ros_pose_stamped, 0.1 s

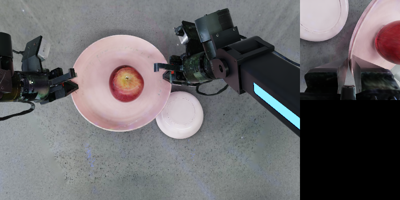R 433 -47 83, 17 52 -84, 2 85 53, 6. L 425 167 90, 17 -54 -82, -4 83 -55, 6. Camera 240 12 719, 22 -2 -98, -10 -100 0
right_pose: {position: {x: 0.4330, y: -0.0474, z: 0.0828}, orientation: {x: 0.031, y: 0.958, z: 0.274, w: 0.079}}
right_gripper: {position: 0.0060}
left_pose: {position: {x: 0.4253, y: 0.1673, z: 0.0896}, orientation: {x: -0.042, y: 0.954, z: -0.287, w: 0.079}}
left_gripper: {position: 0.0064}

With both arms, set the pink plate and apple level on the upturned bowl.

right_pose: {position: {x: 0.4201, y: -0.0754, z: 0.0908}, orientation: {x: 0.024, y: 0.954, z: 0.286, w: 0.090}}
right_gripper: {position: 0.0009}
left_pose: {position: {x: 0.4130, y: 0.1388, z: 0.0945}, orientation: {x: -0.048, y: 0.951, z: -0.291, w: 0.089}}
left_gripper: {position: 0.0000}
